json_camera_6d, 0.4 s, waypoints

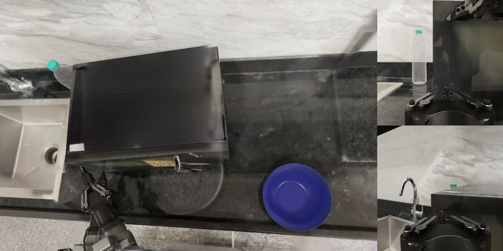R -294 118 733, -53 -78 32, 83 -56 1, 0. L -279 152 863, 1 -96 29, 98 -5 -18, 0. Camera 885, -17 -27 -95
{"right": {"position": [-0.294, 0.118, 0.733], "rotation": [-0.171, -0.274, -0.946, 0.828, -0.560, 0.012], "gripper": 0.000}, "left": {"position": [-0.279, 0.152, 0.863], "rotation": [-0.182, -0.283, -0.942, 0.983, -0.045, -0.176], "gripper": 0.000}}

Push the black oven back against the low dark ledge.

{"right": {"position": [-0.294, 0.118, 0.733], "rotation": [-0.171, -0.274, -0.946, 0.828, -0.560, 0.012], "gripper": 0.000}, "left": {"position": [-0.278, 0.156, 0.862], "rotation": [-0.184, -0.285, -0.941, 0.983, -0.046, -0.179], "gripper": 0.000}}
